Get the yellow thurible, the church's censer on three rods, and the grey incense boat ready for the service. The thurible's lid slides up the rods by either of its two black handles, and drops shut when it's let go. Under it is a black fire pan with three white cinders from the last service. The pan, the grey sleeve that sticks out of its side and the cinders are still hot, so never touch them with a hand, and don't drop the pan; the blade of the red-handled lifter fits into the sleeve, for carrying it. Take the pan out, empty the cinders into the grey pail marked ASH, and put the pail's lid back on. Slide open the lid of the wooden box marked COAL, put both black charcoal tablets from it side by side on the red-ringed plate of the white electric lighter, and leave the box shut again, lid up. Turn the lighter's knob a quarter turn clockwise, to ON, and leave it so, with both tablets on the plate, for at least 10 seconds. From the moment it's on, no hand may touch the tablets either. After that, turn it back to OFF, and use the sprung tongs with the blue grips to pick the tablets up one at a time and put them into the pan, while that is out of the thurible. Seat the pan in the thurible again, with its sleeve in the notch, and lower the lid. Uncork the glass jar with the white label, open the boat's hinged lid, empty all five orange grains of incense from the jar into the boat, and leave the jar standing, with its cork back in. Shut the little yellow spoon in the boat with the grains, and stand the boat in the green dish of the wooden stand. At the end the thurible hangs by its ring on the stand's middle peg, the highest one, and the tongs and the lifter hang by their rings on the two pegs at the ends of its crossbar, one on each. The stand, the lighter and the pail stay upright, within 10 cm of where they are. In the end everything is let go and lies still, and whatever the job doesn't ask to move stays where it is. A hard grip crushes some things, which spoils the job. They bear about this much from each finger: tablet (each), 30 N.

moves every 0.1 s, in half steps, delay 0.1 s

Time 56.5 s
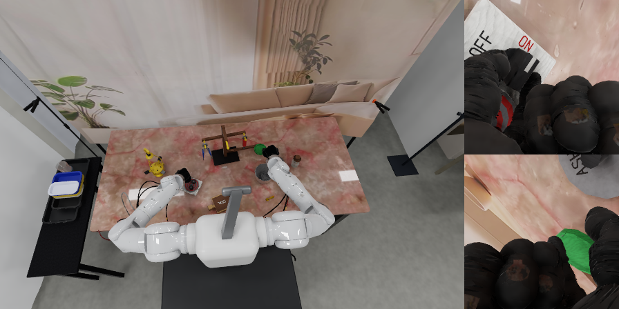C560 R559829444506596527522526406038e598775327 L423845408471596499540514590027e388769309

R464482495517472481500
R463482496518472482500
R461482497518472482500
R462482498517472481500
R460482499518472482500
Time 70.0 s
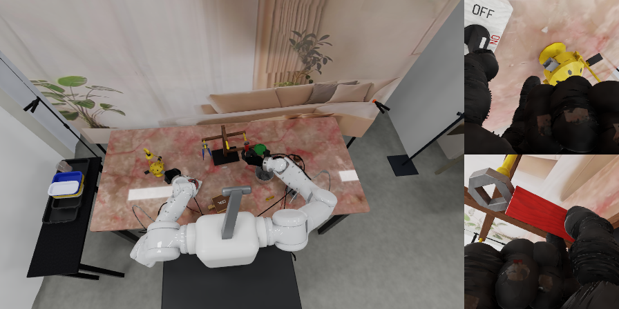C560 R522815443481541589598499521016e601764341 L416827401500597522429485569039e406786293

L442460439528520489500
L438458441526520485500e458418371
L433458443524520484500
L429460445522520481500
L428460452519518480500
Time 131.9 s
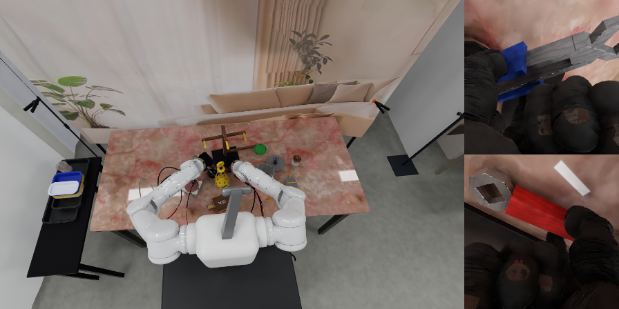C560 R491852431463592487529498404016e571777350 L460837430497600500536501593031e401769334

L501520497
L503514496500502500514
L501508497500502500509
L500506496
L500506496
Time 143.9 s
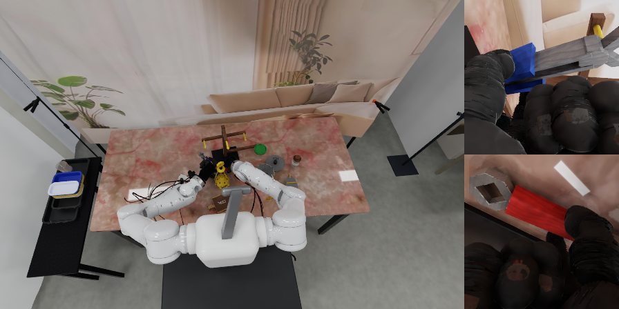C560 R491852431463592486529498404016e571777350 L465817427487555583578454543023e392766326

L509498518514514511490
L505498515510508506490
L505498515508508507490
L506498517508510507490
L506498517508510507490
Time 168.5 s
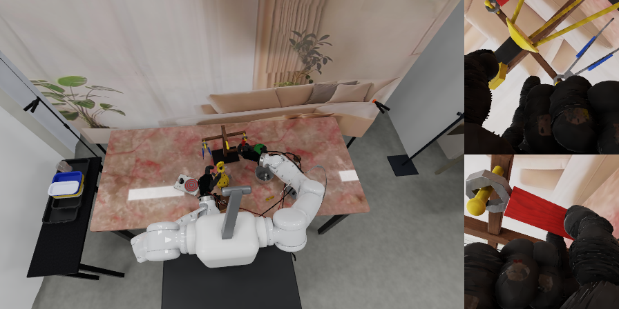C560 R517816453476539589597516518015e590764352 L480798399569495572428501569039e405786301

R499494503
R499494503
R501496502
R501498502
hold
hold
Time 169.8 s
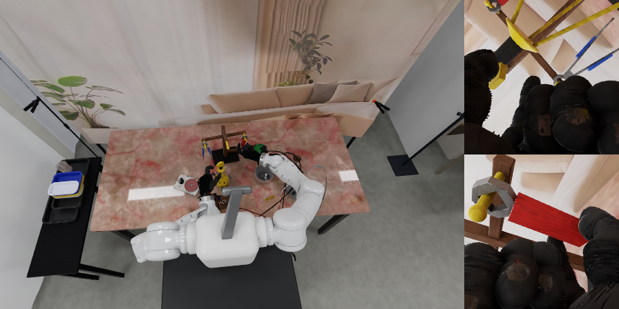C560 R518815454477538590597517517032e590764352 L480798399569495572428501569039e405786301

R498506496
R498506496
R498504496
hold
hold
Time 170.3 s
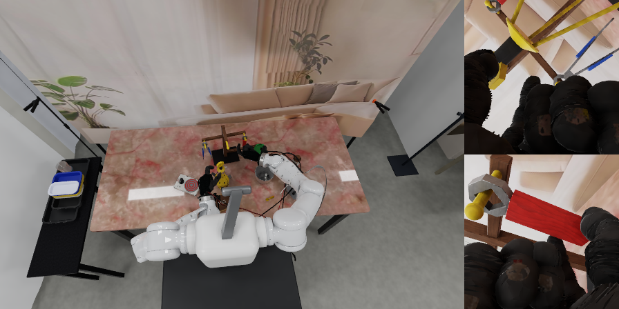C560 R517816454477538589597517517034e590764352 L480798399569495572428501569039e405786302

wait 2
R505500478 L509502509
R510500455 L516502519
R514506447 L519498522
R513506454 L516496519
R511504464 L514498515
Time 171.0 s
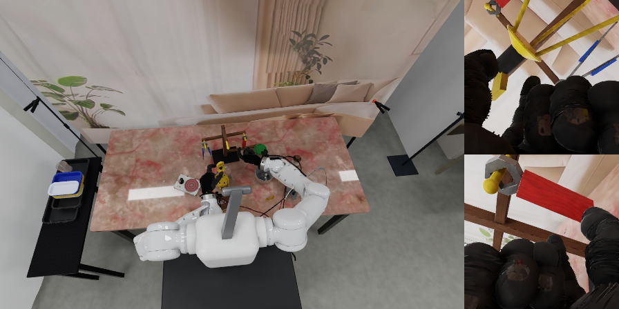C560 R518816446477538590597518518034e595763348 L482798402569496572428501569039e408787303

R508502480 L515496517e522512500
R505502493 L515496517e524512500
L511498515
L506500508
L504498505502500499460
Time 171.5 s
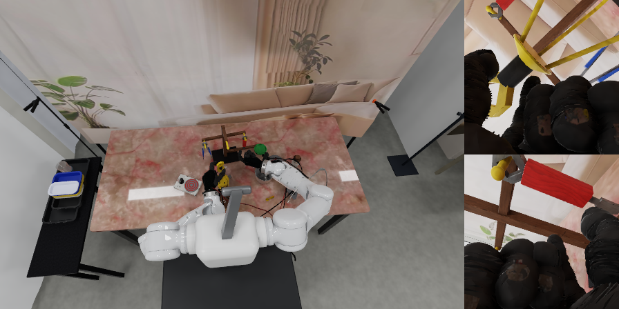C560 R519816442477538589597518518034e598762346 L485798406569496572428501569039e412789304

L501496502502500499460
L501496502502500499490
L501496502500500500490
L501496502500500500490
L500492500
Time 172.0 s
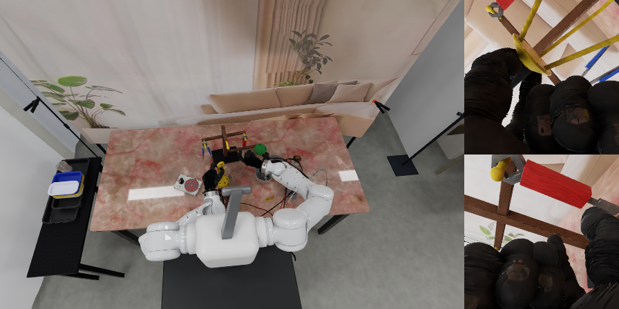C560 R520816443477538589597517517034e599762346 L485798406569495572428500569014e412789305

L500486500
L500480500
L501476502
L501482502
L499488503
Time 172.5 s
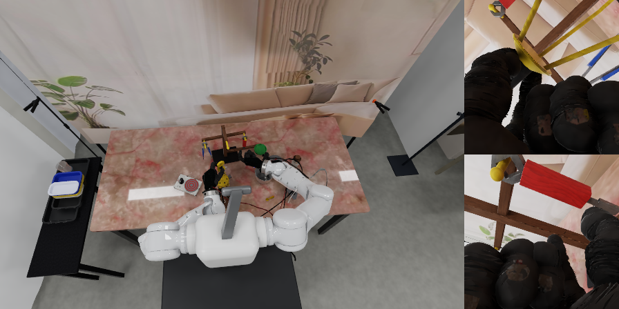C560 R520816442477538589597517517034e599762346 L486796406569496572428501570014e412789305

L499494503
L499494503
L498494501
L500494500
L500494500
L500494500
L500496500
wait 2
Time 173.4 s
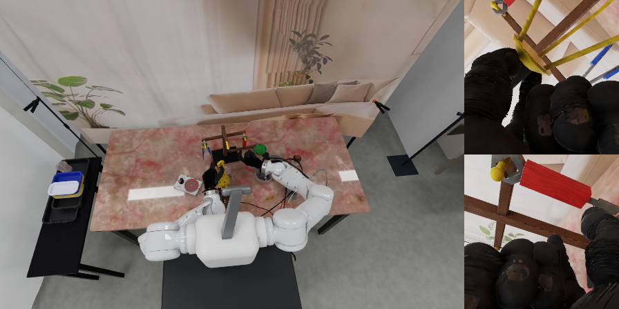C560 R520816442477538589597517517034e599762346 L486795406569495572428500570014e411788306

hold
L509482518500514500490
L515466537500528500490
L522460541503530501490
L524468533503526501490
L526478523502522499490
L521490516500516500490
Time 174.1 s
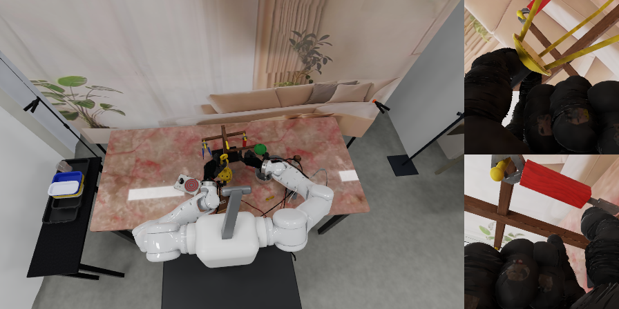C560 R520816442477538589597517517034e599762346 L491788413583494555445500583014e406784313

L518496514499512503490
L516498510499510503490
L513498509500508500490
L512500507500508500490
L513500509498508501490
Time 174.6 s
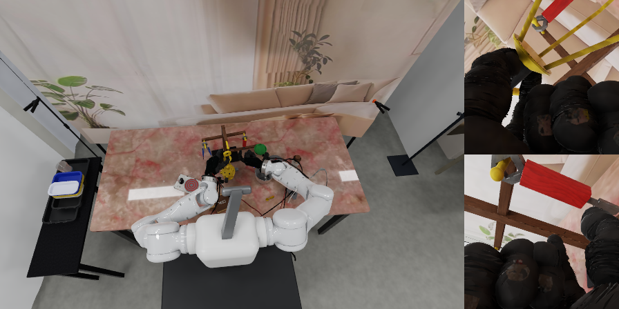C560 R520816442477538589597517517034e599762346 L495786416588495547453500588014e405782317

L513498509498508501490
L510498506500508500490
L506502504
L503506501
L502506499
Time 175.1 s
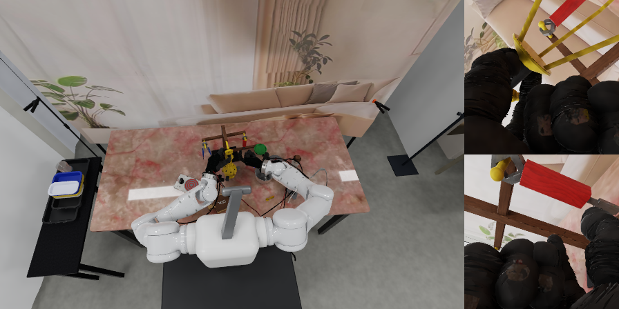C560 R520816442477538589597517517034e599762346 L497785418591494542458499591014e405781319

L502506499
L502506499
L502504499
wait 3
L500502509
L498500519
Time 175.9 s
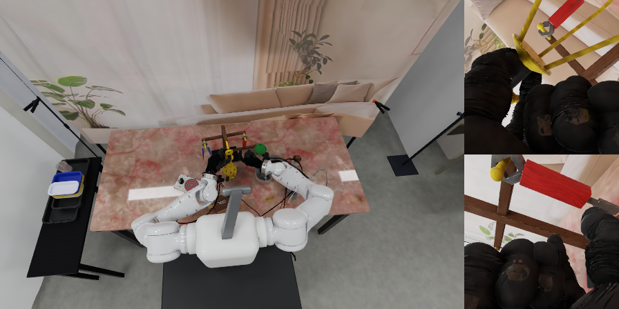C560 R520816442477538589597517517034e599762346 L497786418591495542458500591014e405781320

L494498525
L491496528
L493498519
L494498516
L495498518
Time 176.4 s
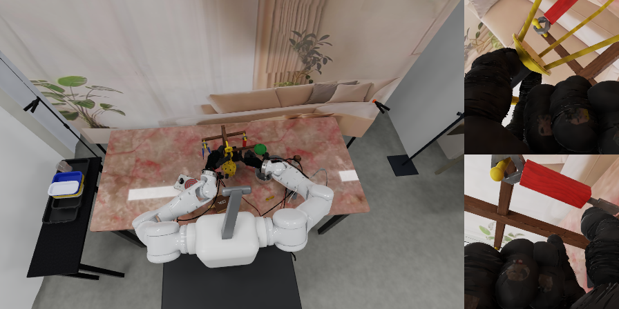C560 R520816442477538589597517517034e599762346 L497786422591495542458500591014e406780322

L494496520
L493498519
L494498516
L493498517
L494498516
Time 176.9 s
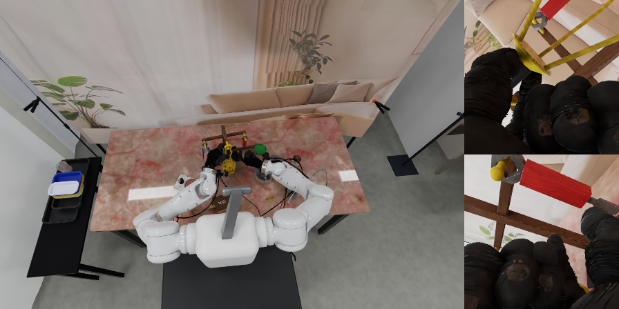C560 R520816442477538589597517517034e599762346 L496786426591495542458500591014e406780324

L496496511
L497496504
hold
hold
hold
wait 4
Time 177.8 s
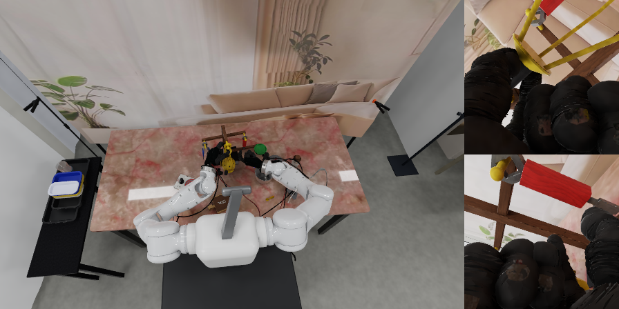C560 R520816442477538589597517517034e599762346 L495785428591495542458500591014e407780324

L500504500
L500508500
L500508500497500499521
L500506500498500501521
L502502499500500500513
L502506499
L500506500
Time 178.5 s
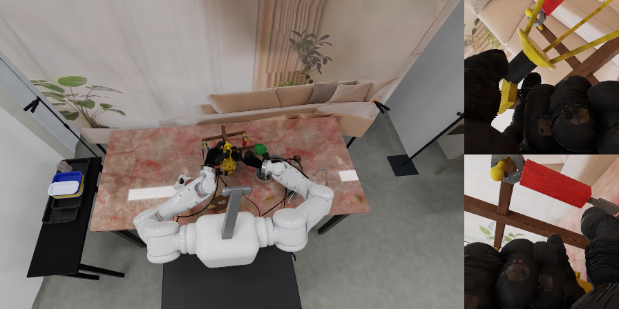C560 R520816442477538589597517517034e599762346 L495785428591494542458500591028e407780324

L500508500
L500506500
L500506500
L500504500
hold
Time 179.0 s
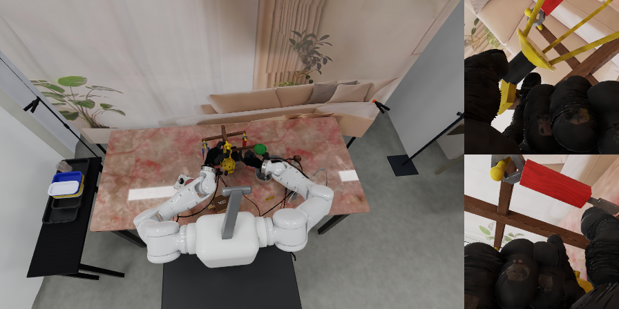C560 R520816442477538589597517517034e599762345 L495786428591494542458500591028e406780324

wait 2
R524510500487506500505 L476502487
R548520499473514500505 L450504475
R563520501471516499500 L435498467500500500505
R560516500472514498500 L435488462502500499505
R541508503481508498500 L456488472
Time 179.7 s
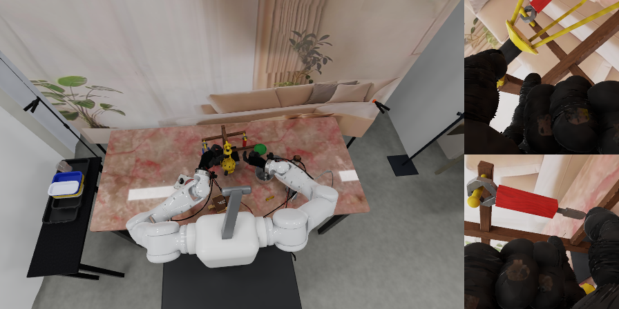C560 R529820442485554583598519505038e603759343 L486786422591495541459500591031e399777318

R539504503484508499500 L461486465500498500509
R545506505480510501500 L460478453499500498509
R546506504480510501500 L459476451
R547506506480510501500 L461476450502500499509
R550508507479510499500 L459474446501500502508
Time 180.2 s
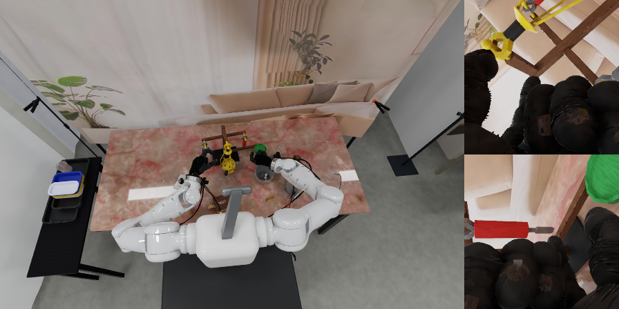C560 R540824442492569572598518494038e606756341 L476783412591494541458501591042e389771309

R548506508481510498500 L461478450
R553508510476512500500 L478484473
R562512508471514500500 L494494492
R567514510469516499500 L499496498
R564516509469516499500 L498496501
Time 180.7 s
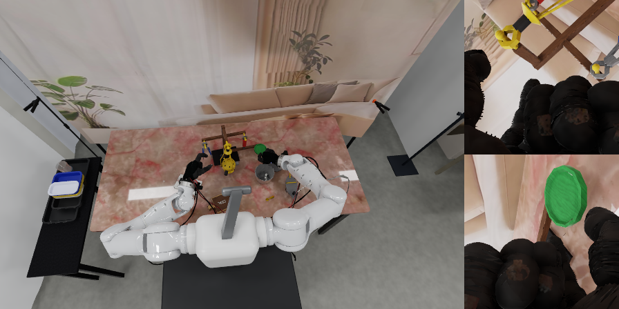C560 R553828443499585553597514479038e608753341 L470780405591495541459501591047e382764303

R557518508469514499500 L498494501
R547520506470512501500 L498494501
R524510508483508501500 L500496500
R519514507484508499500
R515522499480508501500
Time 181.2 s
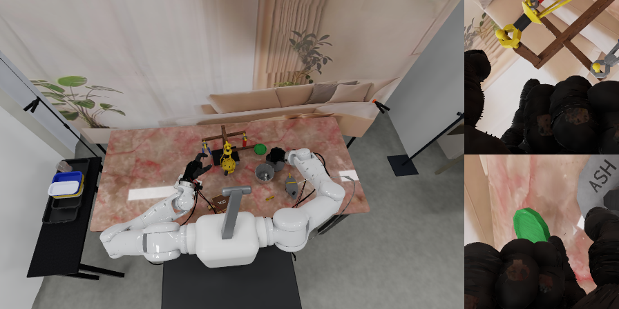C560 R565833443504595530594507466038e606752345 L470779404591495541459500591047e382764303

R516520501480508501500
R508510503489504501500
R502508504492502502500
R502512499489504501500
R500512500491504500500
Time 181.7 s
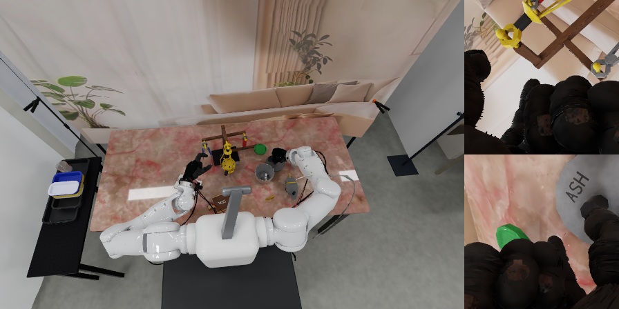C560 R569838442505598517592502461038e603753348 L470779404591495541458500591047e382764303

R501510502491502500500
R501512502491502500500
R501510502491504500500
R498508501492504502500
R496504502
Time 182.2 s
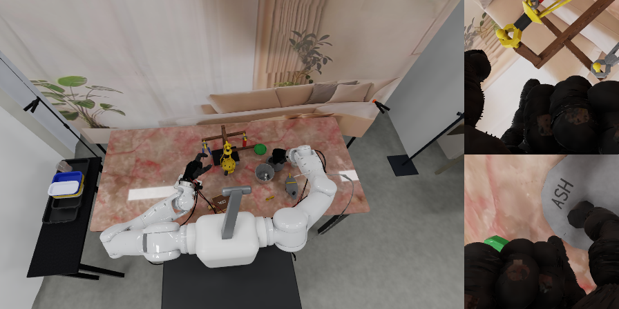C560 R570841441506599508591498458038e600754351 L470779404591495541458500591047e382764303

R497500504
R496498502
R496498502
R495498503
R496498502
R496498502
hold
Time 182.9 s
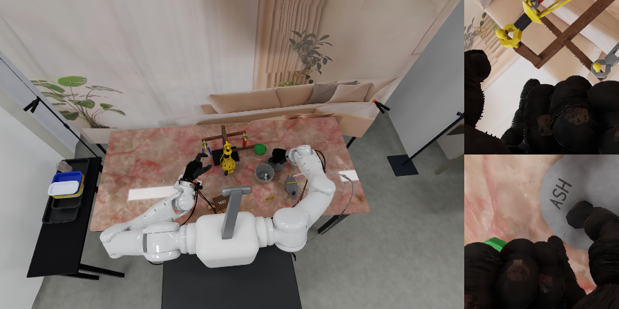C560 R570842442505600507590498457038e598755352 L470779404591495541458500591047e382764303

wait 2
R499514503
R500530504
R500542500
R499544498
R500530496
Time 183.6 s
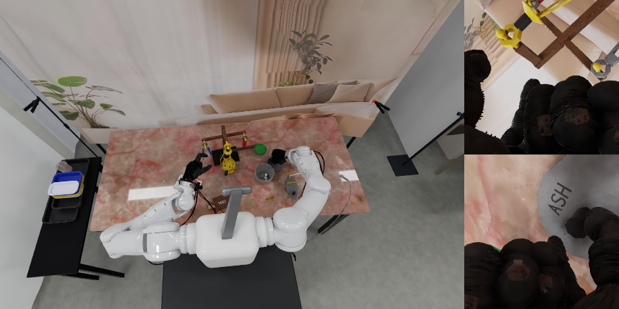C560 R570847443505600508590499457038e594757354 L470779404591495541458500591047e382764303

R500514496499498498468
R503504496500498500468
R501502497500500500492
R501502497500500500493
R501502497500500500493
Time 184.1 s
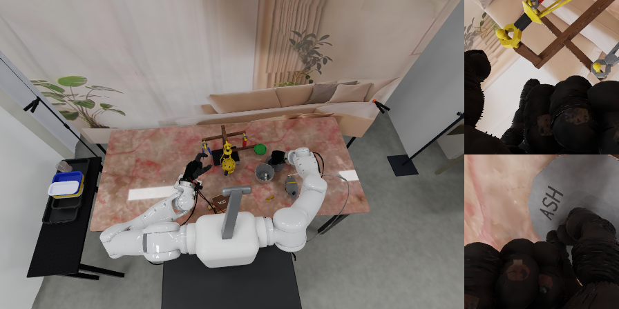C560 R569849442505600508591498458019e592758355 L470779404591495541458500591047e382764303

R504486498
R504472498
R503460501
R502456504
R500472504
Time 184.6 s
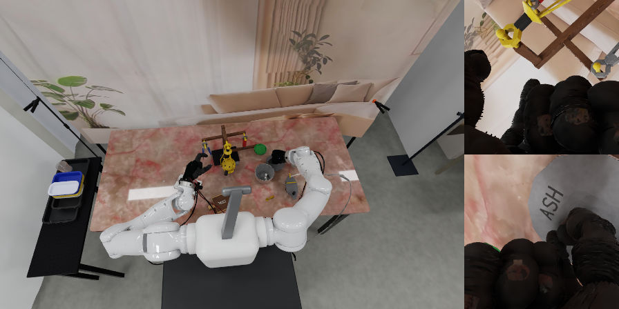C560 R570845442506600507591498458019e596756353 L470779404591495541458500591047e382764303

R500486504
R499496503
R499496503
R501496502
R501496502
R501496502
hold
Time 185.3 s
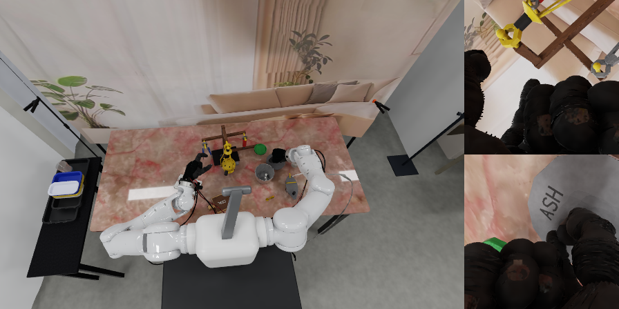C560 R570842442505600508591498458019e598755352 L470779404591495541458500591047e382764303

hold
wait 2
R511466508500494500490
R523432516500488500490
R518410509502486499490
R505410493502484499490
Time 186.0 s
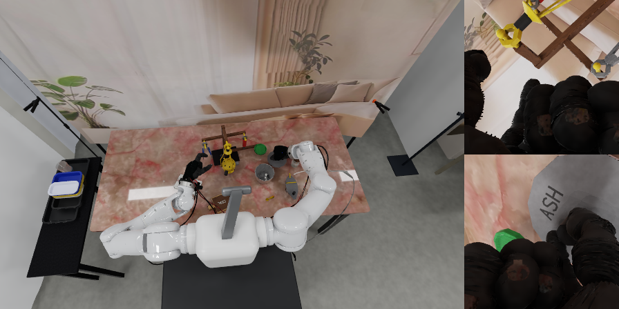C560 R572834443505600507593498463019e600751352 L470779404591495541458500591047e382764303

R477428466500482500490
R461444450500482500490
R449468440500484500490
R451482444502488499490
R463496451500490500490
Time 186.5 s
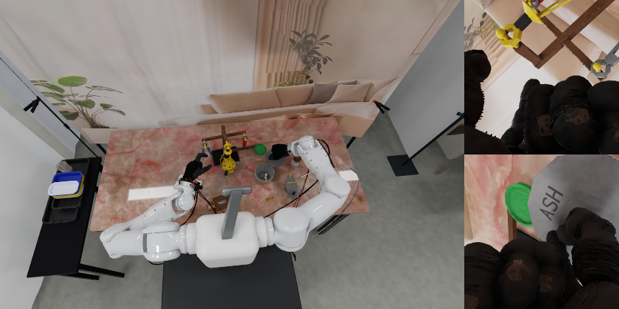C560 R564819434504600509597498476019e609743346 L470779404591495541458500591047e382764303

R463502451498490501490
R462506454498492501490
R461506455498492501490
R476506469
R483510477500494500490
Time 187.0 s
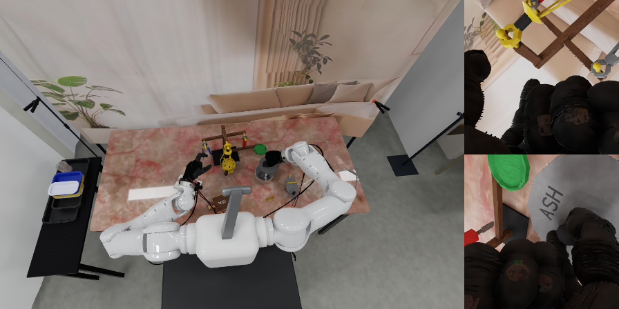C560 R555819423503600509599498483019e613742341 L470779404591495541458500591047e382764303

R483514479500494500490
R483514479499494498490
R487514482499494498490
R490512485
R490512485498496501490
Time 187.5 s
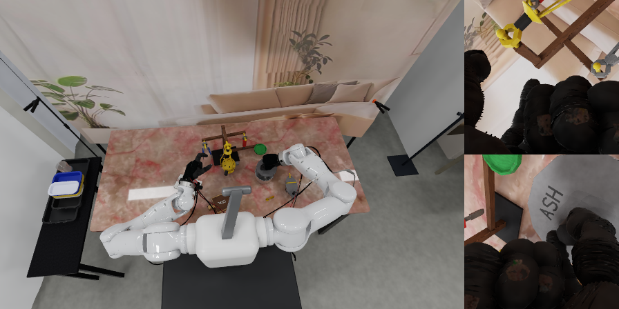C560 R551821420503600509599498487019e613743340 L470779404591495541458500591047e382764303

R490510485
R489510485500496500490
R489510487
R496508491
R499506494
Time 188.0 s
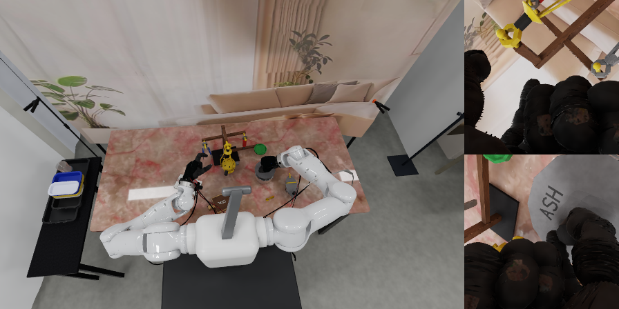C560 R549822417503600509599498490019e613743340 L470779404591495541458500591047e382764303

R501504497
R501504497
R501504497
R501504497
hold
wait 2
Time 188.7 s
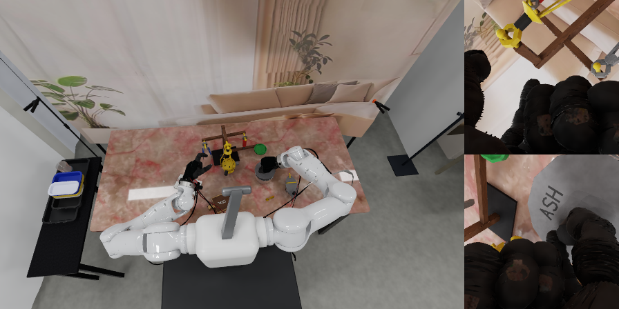C560 R549823417503600509599498490019e613743340 L470779404591495541458500591047e382764303

hold
R499508498
R501516497499498498490
R498518496
R495516498
R496512500
R497512499
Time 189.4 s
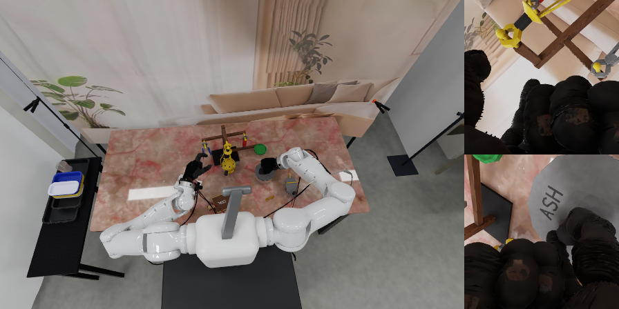C560 R549826416504600509600497491019e612744340 L470779404591495541458500591047e382764303

R497514499
R497512499
R497508499500500500526
R496502500501500502526
R497500499500500500515
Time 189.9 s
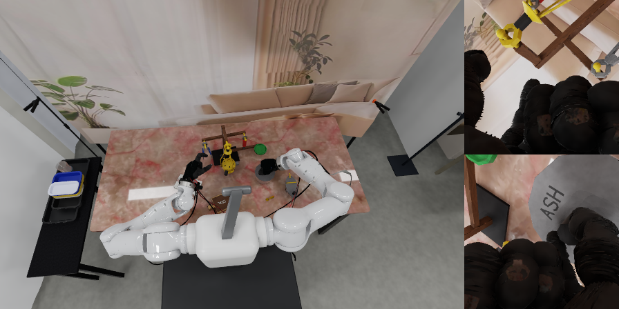C560 R549828416504600509600497491029e612745341 L470779404591495541458500591047e382764303

hold
hold
hold
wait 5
R501474502
R506446504
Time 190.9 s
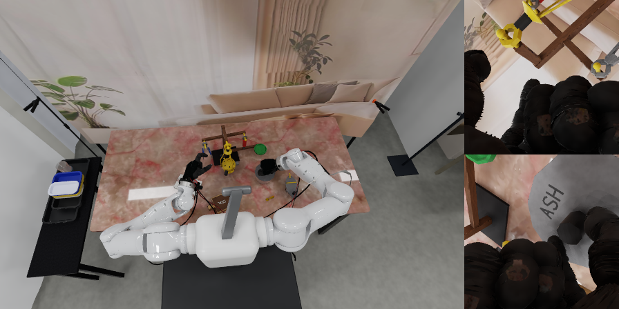C560 R549828416504600508600497491037e612745340 L470779404591495541458500591047e382764303

R531442518501512502500
R553452528499520503500
R550474521498518501500
R553482523500518500509
R563488525498522501509
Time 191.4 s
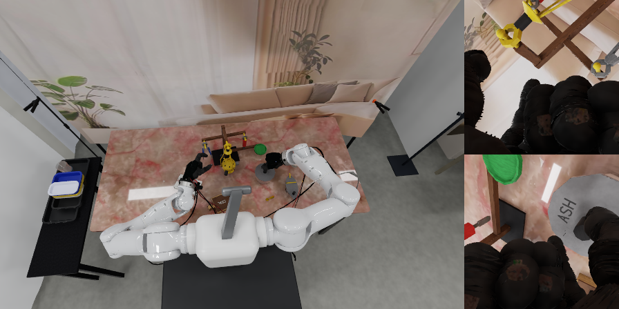C560 R556817420502600507598499480040e615741337 L470779404591495541458500591047e382764303

R570488526498524501505
R572494525496524502500
R575500526496524500500
R572502525496524500500
R568506525496524502500
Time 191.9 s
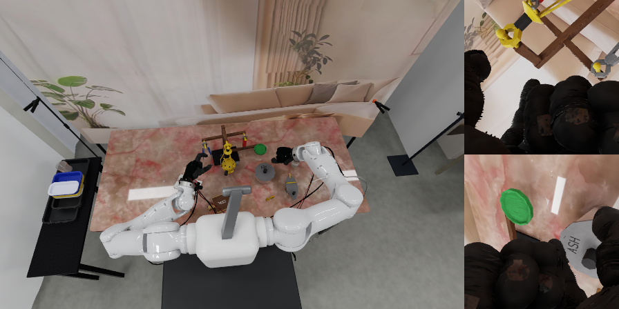C560 R572814427502600504592500461046e616740336 L470779404591495541458500591047e382764303

R572510525496524502500
R568512525497522499500
R563518525496522500500
R561522526496522502500
R558524523496522502500
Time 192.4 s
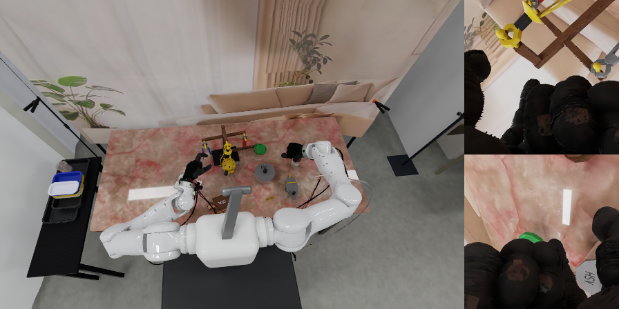C560 R588816434501600501583500444046e615741337 L470779404591495541458500591047e382764303

R536516514498514501500
R528516511497510499500
R526518512497510499500
R526518512498510501500
R521514512498508501500
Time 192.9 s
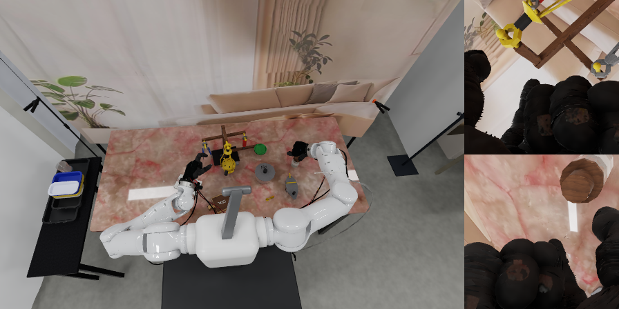C560 R597820438501600499575499434046e613743340 L470779404591495541458500591047e382764303

R518512509498508501500
R514508507500506500500
R513508505500506500500
R513510505
R513512505497504499500
